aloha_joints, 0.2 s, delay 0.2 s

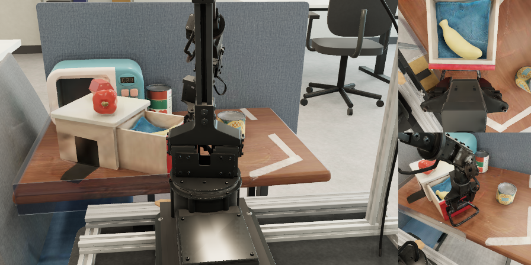R joints -10 -10 48 16 49 -83, 216 -11 89, 12 13 -98, 89 -46 4, 45. Camera -523 65 379, 92 -10 -38, -11 -99 0
[-0.168, -0.179, 0.838, 0.272, 0.863, -1.442, 0.85]

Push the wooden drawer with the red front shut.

[-0.078, -0.087, 0.844, 0.463, 0.753, -1.478, 0.85]
